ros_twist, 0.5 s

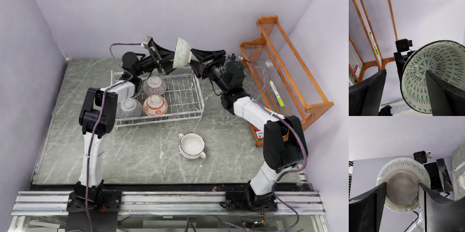R 477 -69 326, 86 50 5, 2 7 -100, 52. L 502 -7 284, 37 -90 23, -17 17 97, 64. Camera -181 36 967, 52 -4 -85, -1 -100 4

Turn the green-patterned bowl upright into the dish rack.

right_twist: {linear: {x: 0.000, y: 0.000, z: 0.000}, angular: {x: 0.00, y: 0.00, z: 0.00}}
right_gripper: {position: 0.010}
left_twist: {linear: {x: 0.001, y: -0.001, z: -0.004}, angular: {x: 0.00, y: 0.01, z: 0.01}}
left_gripper: {position: 0.064}
